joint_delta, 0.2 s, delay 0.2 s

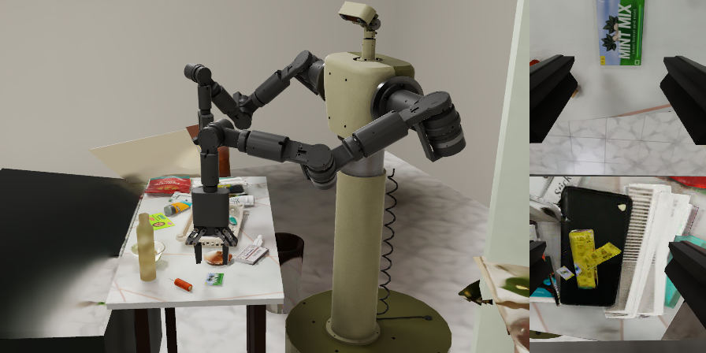R joints -51 59 87 -104 40 140 16, 393 -435 101, -3 -1 -100, -3 -100 1, 78. L joints -153 -97 144 -46 -44 95 73, 567 229 71, 1 1 -100, -91 42 0, 59. Camera 952 1674 853, -33 -88 -34, -94 35 0

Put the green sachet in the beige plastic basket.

L545490517495521466477501
